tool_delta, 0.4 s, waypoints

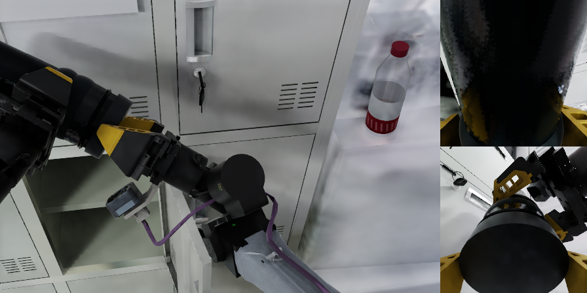R -127 478 456, -87 -42 25, 7 -61 -79, 86. L -199 443 469, 27 9 96, 41 -91 -2, 74. Camera 1112, 3 74 67, 100 -3 0

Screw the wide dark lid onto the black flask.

R500503504499502500459 L500501501499500499459
